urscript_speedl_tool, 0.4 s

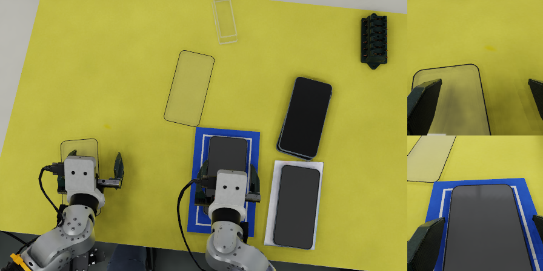R 46 944 130, 8 49 87, 100 1 -9, 79. L -200 951 152, 5 53 85, 100 0 -6, 79. Camera 976, 0 98 20, 100 0 0

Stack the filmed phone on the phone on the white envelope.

speedl(in_tool([0.002, 0.000, 0.000, 0.01, 0.00, 0.00]), a=5) # right
rq_move(1) # right
speedl(in_tool([-0.006, -0.044, 0.000, 0.15, 0.04, -0.11]), a=5) # left
rq_move(0) # left
